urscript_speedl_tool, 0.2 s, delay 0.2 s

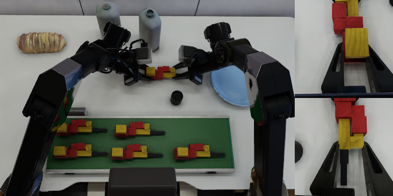R 110 845 407, -76 65 2, 3 1 100, 31. L 24 848 400, 76 64 -1, -1 0 -100, 28. Camera 865, 2 94 35, 100 -2 0

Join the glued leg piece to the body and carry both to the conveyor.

speedl(in_tool([0.040, -0.003, -0.033, 0.00, 0.00, 0.00]), a=5) # right
rq_move(255) # right
speedl(in_tool([0.035, 0.003, -0.032, -0.01, -0.01, -0.01]), a=5) # left
rq_move(255) # left
